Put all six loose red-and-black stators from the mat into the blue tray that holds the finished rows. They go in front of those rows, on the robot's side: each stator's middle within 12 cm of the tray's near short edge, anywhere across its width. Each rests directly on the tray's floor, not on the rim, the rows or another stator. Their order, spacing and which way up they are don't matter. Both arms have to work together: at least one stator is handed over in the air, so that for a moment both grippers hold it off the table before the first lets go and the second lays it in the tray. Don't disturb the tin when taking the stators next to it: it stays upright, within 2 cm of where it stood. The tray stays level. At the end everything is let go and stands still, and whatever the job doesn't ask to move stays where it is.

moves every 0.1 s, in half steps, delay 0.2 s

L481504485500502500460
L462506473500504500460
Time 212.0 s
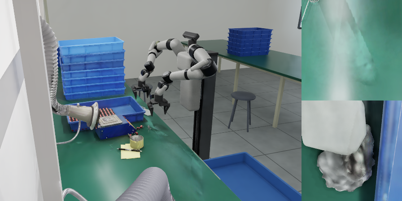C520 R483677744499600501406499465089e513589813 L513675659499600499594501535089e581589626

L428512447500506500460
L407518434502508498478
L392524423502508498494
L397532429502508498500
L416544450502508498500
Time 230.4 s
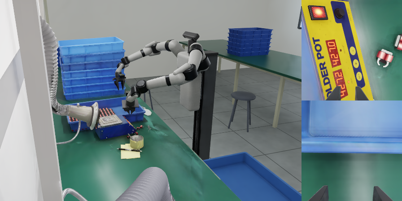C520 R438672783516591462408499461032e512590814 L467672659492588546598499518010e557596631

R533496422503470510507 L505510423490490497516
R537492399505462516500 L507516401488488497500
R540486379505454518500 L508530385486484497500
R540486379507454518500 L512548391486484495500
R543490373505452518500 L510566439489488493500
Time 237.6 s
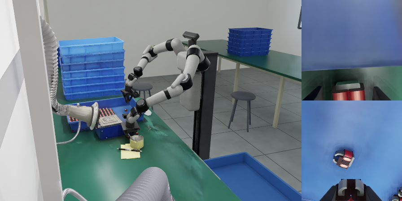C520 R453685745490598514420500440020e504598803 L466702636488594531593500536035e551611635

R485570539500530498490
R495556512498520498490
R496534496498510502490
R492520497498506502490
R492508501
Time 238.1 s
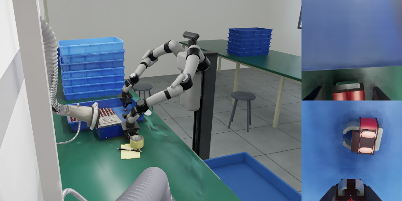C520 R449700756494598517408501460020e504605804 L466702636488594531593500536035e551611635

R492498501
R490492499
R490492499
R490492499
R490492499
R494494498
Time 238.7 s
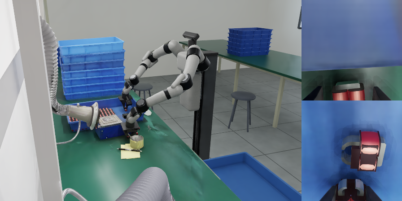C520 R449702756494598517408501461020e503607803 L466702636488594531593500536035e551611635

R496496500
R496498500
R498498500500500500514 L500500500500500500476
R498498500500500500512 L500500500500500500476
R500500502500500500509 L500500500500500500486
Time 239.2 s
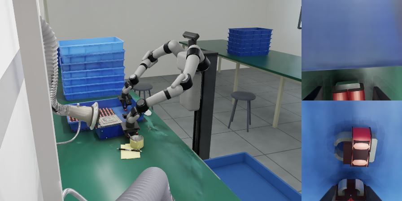C520 R448701756493598516408500461021e503607803 L466702636488594531593500536026e551611635

R500500500 L500500500500500500492
R502490500 L500496498500500500492
R502482498 L502490496500500500492
R502464500 L502480494
R500452506498500498500 L503476490
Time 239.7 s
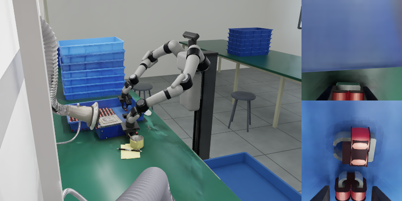C520 R448700755493598516408499461030e504605805 L466702636488594531594501535020e551611635

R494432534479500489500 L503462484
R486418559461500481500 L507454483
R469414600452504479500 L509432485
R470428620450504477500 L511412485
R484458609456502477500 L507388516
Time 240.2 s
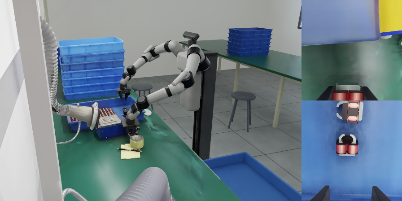C520 R443681762502600490408498460030e509596812 L467694635487594532594501535020e554605633

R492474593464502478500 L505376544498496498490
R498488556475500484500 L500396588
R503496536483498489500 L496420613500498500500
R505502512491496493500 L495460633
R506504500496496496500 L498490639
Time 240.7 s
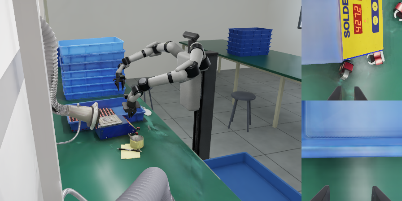C520 R439673783514592463407499463030e514592817 L468669650487594531593501537009e559592631

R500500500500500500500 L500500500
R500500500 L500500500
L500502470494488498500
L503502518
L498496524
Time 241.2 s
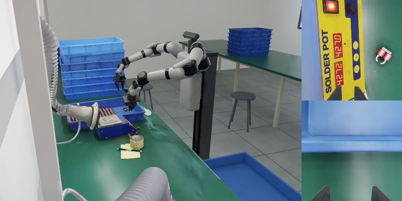C520 R438673783515591462407499463030e513593817 L468669660487595529592500539009e557590632

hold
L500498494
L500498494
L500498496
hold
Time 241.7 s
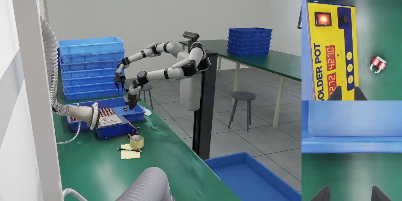C520 R439673783515591462407499463030e513593817 L468668664488594531593500537009e556590632

hold
L500506476500504500517
L499514456500508500517
L502528416500516500510
L505538393500520498500
L510552381500522496500
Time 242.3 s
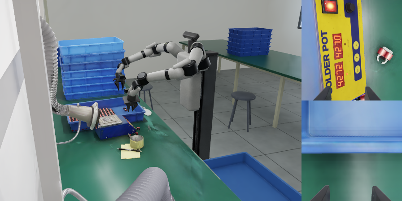C520 R439673783515591462407499463030e513593817 L467670656488594532595502531024e557592632

L510560383500524498500
L509574429502520498500
L506584477502518496500
L503570518504514496500
L498548528504508498500
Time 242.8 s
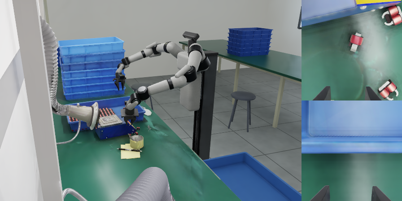C520 R439673783515591462407499463030e513593817 L468686631494594533599501516024e555601632

L499520516
L496504504
hold
hold
hold
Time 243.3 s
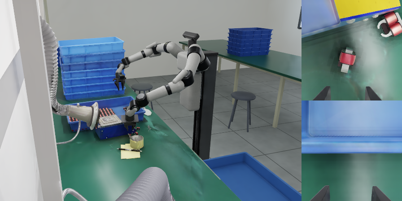C520 R439673783515591462407499463030e513593817 L468690634495594534599500513024e552607633

hold
L496514506511512507500
L497528512521522513500
L505544516525524510500
L514552523525524506500
L506542528516514503500
L504532528506506498500
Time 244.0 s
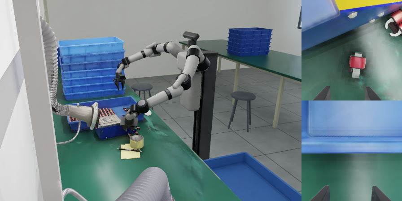C520 R439673783515591462407499463030e513593817 L467695635491587549599511499024e548614636

L500522522
L499518514
L501514508
L503516508
L503514508
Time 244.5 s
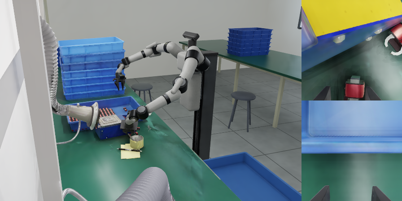C520 R439673783515591462407499463030e513593817 L467699639493586550599510496024e545618639

L501512508
L500506504
L502504502
L502504502
hold
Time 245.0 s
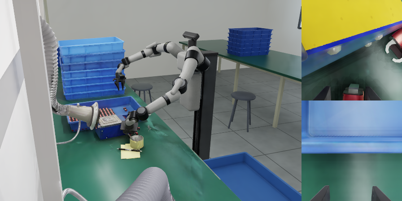C520 R439673783515591462407499463030e513593817 L467701640494586550599510496024e545619640

hold
L504502500500500500482
L506502500500500500482
L506502502500500500491
L504502500500498500493
L502502500500498498493
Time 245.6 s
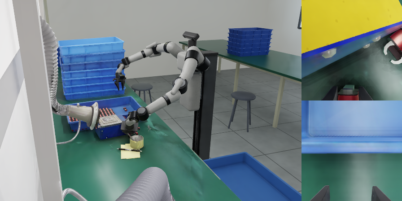C520 R439673783515591462407499463030e513593817 L467701640493586550599510496015e545619640

L502502500500500498493
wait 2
R504502496498498498500 L502492496
R508504493498496496500 L504486494
R506502496 L503468486
R504502496 L502452478
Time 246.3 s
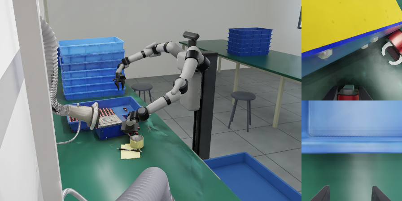C520 R439673783515591462407500463030e513593817 L468701640493586551599509497014e547617638

R504500498 L500414470498494500490
L502388468496488498490
L500374504494486498490
L499374540494484498490
L494404593496486500490
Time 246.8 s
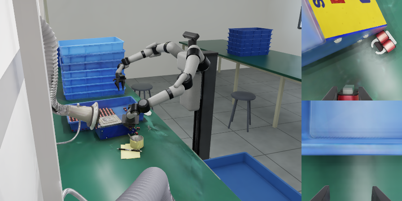C520 R439674782516591461407500462030e513593817 L469682637493587549600506504014e553607633

L490432619496486500490
L493460633496486498490
L494474637496486498490
L492494639496486498490
L488504645498488500490e457520521
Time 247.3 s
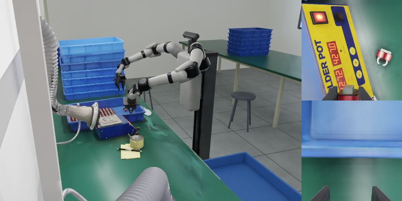C520 R439674782516591461408500462030e513594817 L469668665488588545598503518014e557593632

L490526647498488498490e446540528
L494542647500488496490
L496564639500488496490
L495578631500488498490
L495594601500488496490
